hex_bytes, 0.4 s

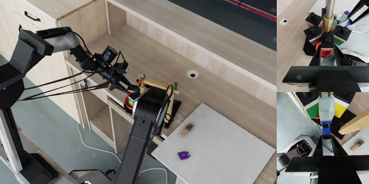R 42 958 700, -12 70 70, 98 -1 17, 23. L -41 938 837, 77 57 -27, -31 -2 -95, 34. Camera 1073, 0 75 66, 100 0 0

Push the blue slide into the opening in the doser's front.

85B80185F800800800FFF800800800800800800FFF
